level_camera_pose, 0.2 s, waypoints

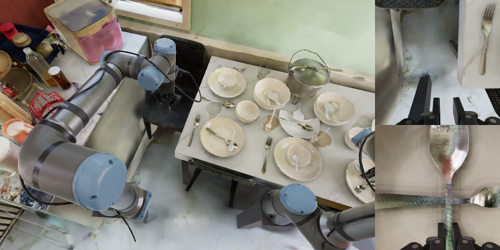R 866 1024 300, 0 100 0, -91 0 -41, 11. L -94 816 557, -4 99 -13, 95 0 -31, 19. Camera 1049, 0 87 49, 100 0 0
R717756325500600500409500459011 L477704389496599487595500469019

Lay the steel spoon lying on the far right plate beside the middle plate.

R716755325500600500409500459000
